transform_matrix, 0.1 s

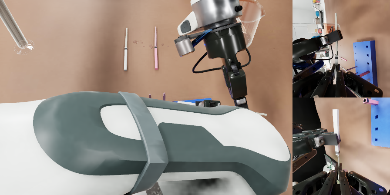R 310 -153 167, -75 -29 -59, 64 -8 -77, 4. L 309 -71 172, 88 5 -47, -47 6 -88, 6. Camera 6 0 706, 52 6 -85, 5 -100 -5
right matrix: -0.171 0.636 -0.752 0.310 0.955 -0.081 -0.286 -0.153 -0.243 -0.767 -0.594 0.167; gripper: 0.004
left matrix: 0.018 -0.468 0.884 0.309 -0.997 0.059 0.051 -0.071 -0.076 -0.882 -0.465 0.172; gripper: 0.006

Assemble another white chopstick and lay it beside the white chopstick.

right matrix: -0.169 0.637 -0.752 0.309 0.956 -0.079 -0.281 -0.151 -0.239 -0.767 -0.596 0.168; gripper: 0.000
left matrix: 0.010 -0.469 0.883 0.308 -0.997 0.059 0.043 -0.082 -0.073 -0.881 -0.467 0.172; gripper: 0.000
